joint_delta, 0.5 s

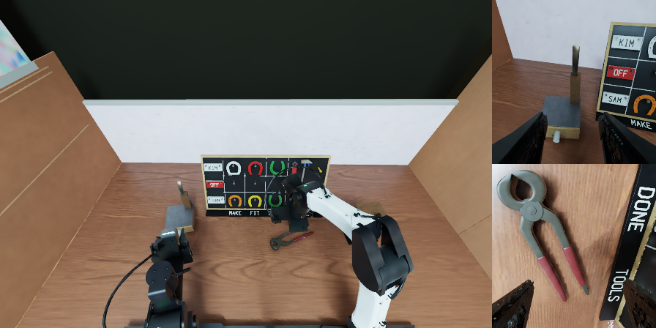R joints 24 110 83 -56 -1 -74, 357 -99 97, 12 6 -99, 99 11 13, 73. L joints 11 14 16 -11 -1 0, 237 306 241, 96 23 -15, 24 -97 -1, 41. Camera -44 65 849, 69 3 -72, 2 -100 -2

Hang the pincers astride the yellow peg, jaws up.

R517540483485467369501 L500500500500500500501
